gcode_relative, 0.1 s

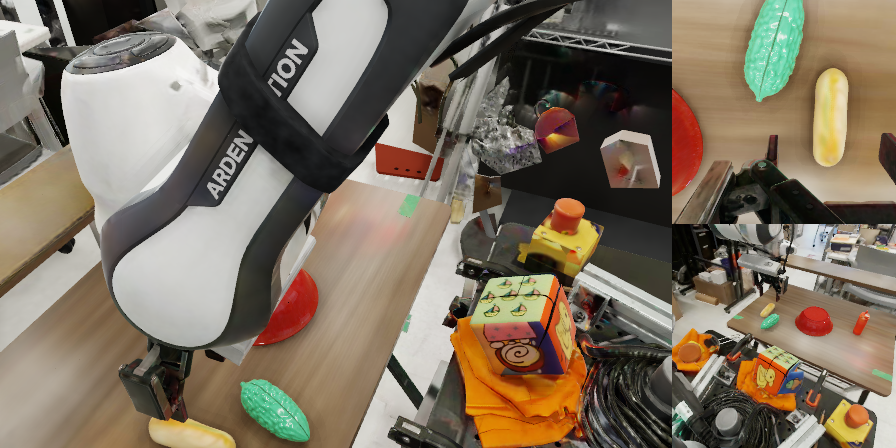R 548 209 88, 0 3 -100, -13 99 3, 72. Camera 275 431 570, 35 -68 -64, -89 -46 0

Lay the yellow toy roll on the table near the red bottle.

G91 G1 X-0.1 Y3.0 Z-2.8 A0.0 B0.0 C0.0 S72.1
